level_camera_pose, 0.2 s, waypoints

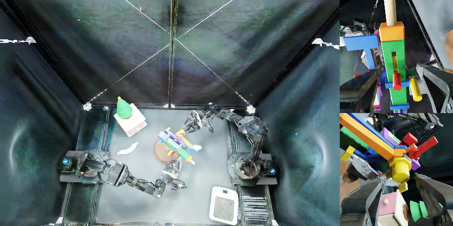R 100 1031 389, -75 9 -66, -30 -93 22, 43. L 71 1122 251, 56 0 83, -34 91 23, 51. Camera 1256, 2 90 44, 100 -2 0
R525758347425509434470407522043 L518781313556500583466591523051

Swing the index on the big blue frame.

R524757346425509434470407521042 L518780313556500583466591523052
